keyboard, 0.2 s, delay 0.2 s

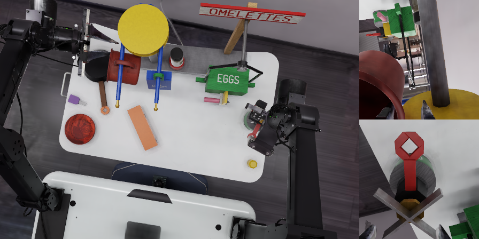R 255 845 43, 2 100 3, -88 0 47, 53. L -181 750 230, 93 35 -5, 12 -16 98, 25. Camera 999, 0 100 5, 100 0 0

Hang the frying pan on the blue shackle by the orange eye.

R> x1 L> a28 f3 s15 i10 e5 j3 z11
